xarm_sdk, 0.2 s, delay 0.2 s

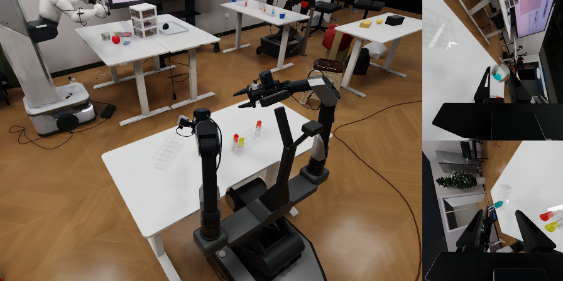R 365 -80 282, 66 62 -43, -28 -32 -90, 63. L 406 139 225, 88 -37 -30, 10 -46 88, 29. Camera -539 693 995, 64 -43 -64, -56 -83 0
right.set_servo_cartesian([364.7, -80.4, 282.4, -115.2, -2.3, -45.5])
right.set_gripper_position(567)
left.set_servo_cartesian([406.1, 139.1, 224.9, 108.8, -21.7, 59.9])
left.set_gripper_position(259)

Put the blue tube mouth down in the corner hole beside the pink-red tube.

right.set_servo_cartesian([364.6, -80.5, 282.3, -115.2, -2.3, -45.5])
right.set_gripper_position(577)
left.set_servo_cartesian([395.5, 85.0, 235.7, 99.7, -6.1, 65.0])
left.set_gripper_position(0)
